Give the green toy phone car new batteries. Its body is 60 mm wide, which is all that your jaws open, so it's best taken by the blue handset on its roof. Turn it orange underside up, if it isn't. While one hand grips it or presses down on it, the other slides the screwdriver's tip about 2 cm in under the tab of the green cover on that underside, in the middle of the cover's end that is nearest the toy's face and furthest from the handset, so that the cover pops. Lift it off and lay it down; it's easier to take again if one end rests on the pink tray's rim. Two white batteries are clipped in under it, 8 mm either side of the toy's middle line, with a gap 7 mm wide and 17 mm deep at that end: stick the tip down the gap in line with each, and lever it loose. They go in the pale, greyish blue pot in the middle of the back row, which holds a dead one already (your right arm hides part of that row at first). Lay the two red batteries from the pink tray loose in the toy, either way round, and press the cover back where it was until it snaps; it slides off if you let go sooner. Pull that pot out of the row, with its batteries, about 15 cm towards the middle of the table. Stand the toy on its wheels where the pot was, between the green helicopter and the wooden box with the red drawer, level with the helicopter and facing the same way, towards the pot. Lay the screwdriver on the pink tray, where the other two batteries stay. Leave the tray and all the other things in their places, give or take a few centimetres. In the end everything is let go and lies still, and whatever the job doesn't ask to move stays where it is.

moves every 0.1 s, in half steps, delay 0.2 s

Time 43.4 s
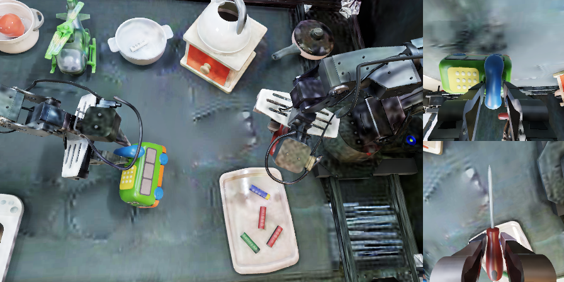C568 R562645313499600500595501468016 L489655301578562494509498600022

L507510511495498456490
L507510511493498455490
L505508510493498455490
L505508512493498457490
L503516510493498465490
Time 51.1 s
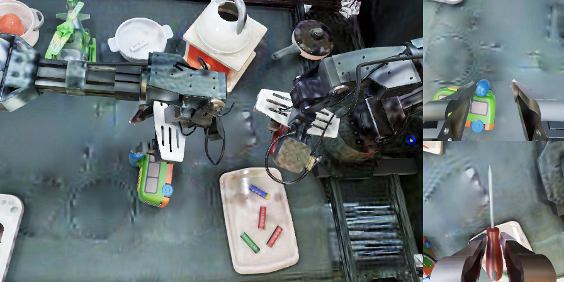C568 R562645313499600500595501468016 L490649307446584498491497600048

L503510484
L506520470500496500500
L506518470
L504518474
L503518480
L501522486
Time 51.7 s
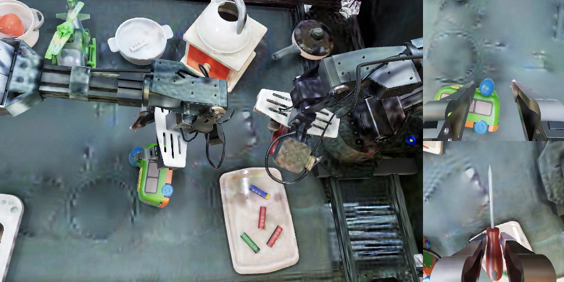C568 R562645313499600500595501468016 L491652304446584496488497599048

L499528492
L497526492
L496520494
L496518494
L494518494
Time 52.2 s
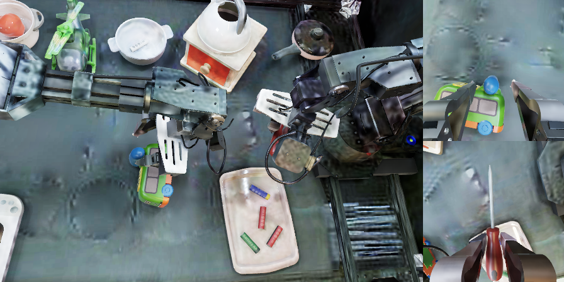C568 R562645313499600500595501468016 L492656303447585496488497599048

L494522494
L494522496
L494516494
L494510494
L494506494
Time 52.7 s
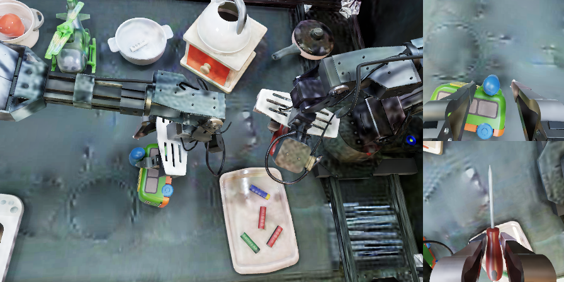C568 R562645313499600500595501468016 L492659303447585496488497599048

L494506496500502502482
L494506494500504502482
L494504494500504502490
L496502494
hold
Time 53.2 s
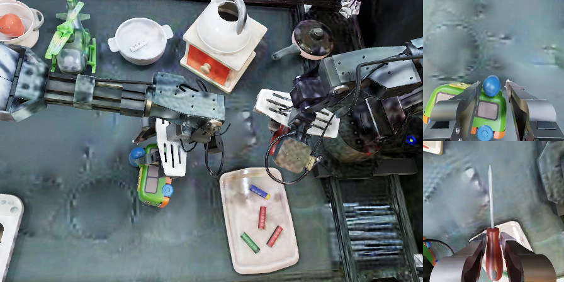C568 R562645313499600500595501468016 L492660303447584496488497599031

hold
L500500502500500500469
L500500502500500500469
L500498502500500500479
L500500502500500500479
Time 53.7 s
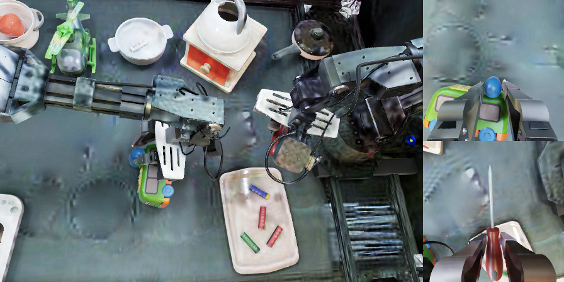C568 R562645313499600500595501468016 L491660302446584497489497599022

L500500502500500500479
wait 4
L500492500
L500488500
L500472500
L504460498
L502454500498500494490
L498456500497500490490
L498464500496500474490
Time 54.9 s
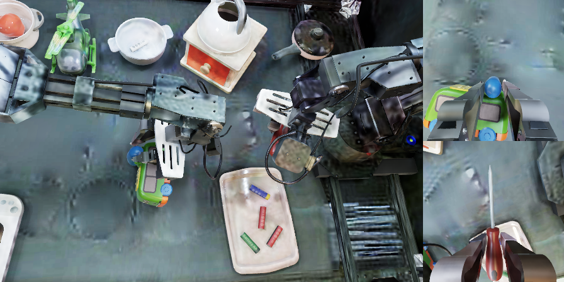C568 R562645313499600500595501468016 L490657303444583497490496599022

L502472498493500459490
L504482500494502451490
L504486500494502451490
L504488502496500452490
L504490502496500452490
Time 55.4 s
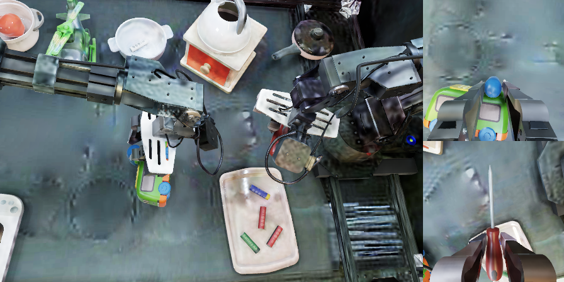C568 R562645313499600500595501468016 L489655302466594495492502600022

L504490502496502452490
L504492502496502452490
L506494502498502452490
L506496502498500452490
L504496502500500452490
